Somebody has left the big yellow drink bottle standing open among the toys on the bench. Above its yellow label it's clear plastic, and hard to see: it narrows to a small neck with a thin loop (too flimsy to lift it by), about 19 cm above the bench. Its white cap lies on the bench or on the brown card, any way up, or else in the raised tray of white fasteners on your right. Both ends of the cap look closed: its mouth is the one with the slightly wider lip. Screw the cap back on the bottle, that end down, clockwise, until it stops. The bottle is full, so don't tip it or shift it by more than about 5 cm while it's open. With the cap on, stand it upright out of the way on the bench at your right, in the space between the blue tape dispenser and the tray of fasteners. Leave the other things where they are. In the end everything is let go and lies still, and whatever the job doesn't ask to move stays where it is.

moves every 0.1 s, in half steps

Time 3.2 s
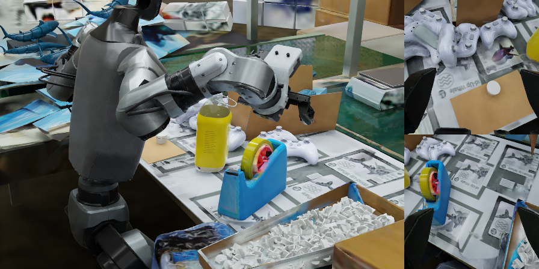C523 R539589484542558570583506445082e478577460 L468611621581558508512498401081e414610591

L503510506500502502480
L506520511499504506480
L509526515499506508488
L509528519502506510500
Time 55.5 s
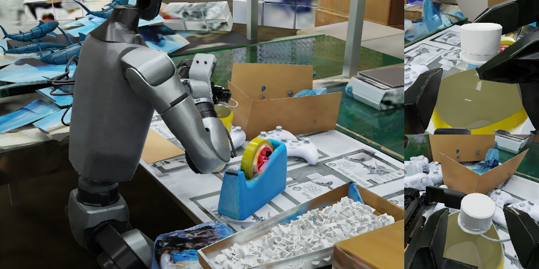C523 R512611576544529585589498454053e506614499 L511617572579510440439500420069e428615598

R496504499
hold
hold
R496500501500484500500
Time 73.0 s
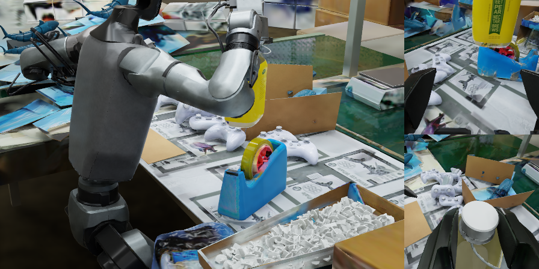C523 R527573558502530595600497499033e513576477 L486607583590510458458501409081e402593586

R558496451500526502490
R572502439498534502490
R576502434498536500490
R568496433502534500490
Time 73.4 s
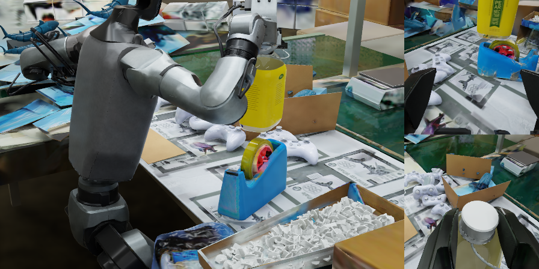C523 R537573549518530594598498482033e509578474 L486607583590510458458501409081e402593586

R564498434500534500490
R561502430498534500490
R561504428500534500490
R557508429500534500490
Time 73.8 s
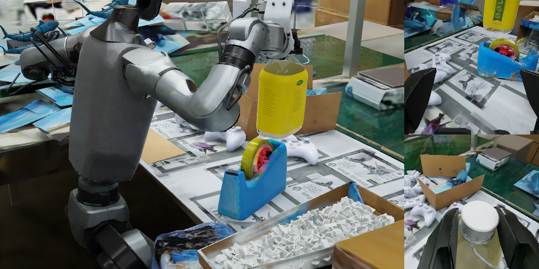C523 R546573538535529589593497464033e506581471 L486607583590510458458501409081e402593586

R552516426498534502490
R547518423498534500490
R544522425496534501490
R532534427496532501490
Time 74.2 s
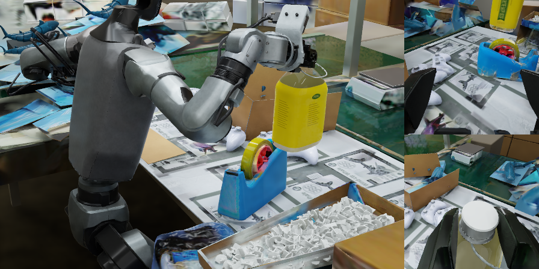C523 R554576526551529581585498447033e502585469 L486607583590510458458501409081e402593586

R520546429496528501490
R512556429494528501490
R508536452494518499490
R497534458493516497490
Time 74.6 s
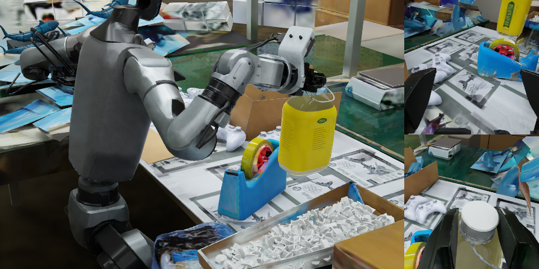C523 R557583515563529572576500435033e495593467 L486607583590510458458501409081e402593586

R488546455496516499490
R484566444494520501490
R489546461492514501490
R492538477491508495490
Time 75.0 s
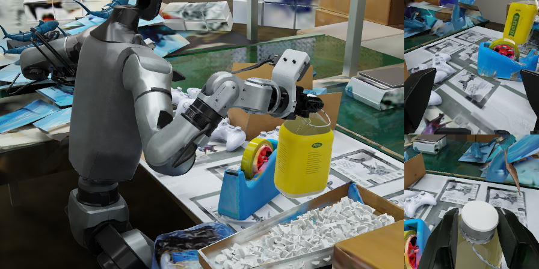C523 R555592507570529566568501427033e487599467 L486607583590510458458501409081e402593586

R491546483493506495490
R489568486492504501490
R489572496491500506490
R493546505492496501490
